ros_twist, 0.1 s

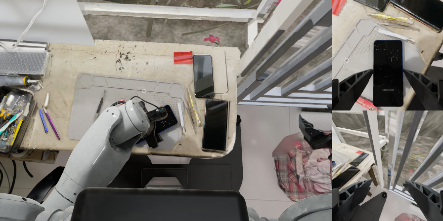R 250 -411 145, 74 31 -60, 39 -92 1, 79. L 226 45 27, 13 -21 -97, -88 -48 -1, 71. Camera 106 -4 925, 18 1 -98, 3 -100 0

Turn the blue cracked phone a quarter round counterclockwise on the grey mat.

right_twist: {linear: {x: 0.000, y: 0.000, z: 0.000}, angular: {x: 0.00, y: 0.00, z: 0.00}}
right_gripper: {position: 0.079}
left_twist: {linear: {x: 0.004, y: -0.001, z: -0.018}, angular: {x: 0.00, y: 0.00, z: 0.00}}
left_gripper: {position: 0.060}
